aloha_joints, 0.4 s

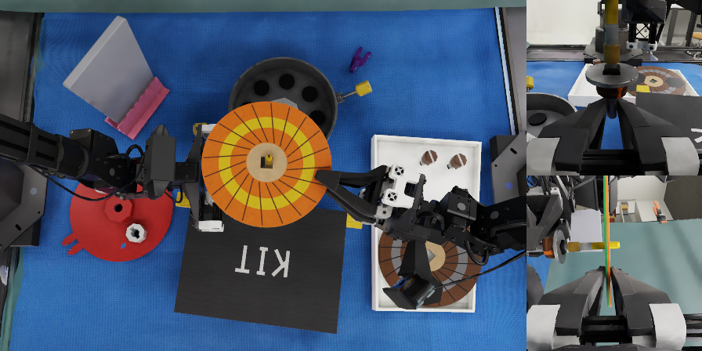R joints 23 -1 58 45 -67 -112, -23 -69 228, 29 96 4, 1 -5 100, 4. L joints 0 21 51 -1 -78 0, -1 3 137, 1 -100 1, -100 -1 1, 7. Camera -141 -7 792, 21 2 -98, 1 -100 -2
[0.003, 0.366, 0.883, -0.014, -1.368, 0.004, 0.10, 0.406, -0.012, 1.004, 0.794, -1.173, -1.951, 0.06]

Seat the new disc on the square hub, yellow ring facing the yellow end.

[0.003, 0.366, 0.883, -0.014, -1.368, 0.004, 0.00, 0.399, 0.047, 1.036, 0.759, -1.226, -1.890, 0.00]
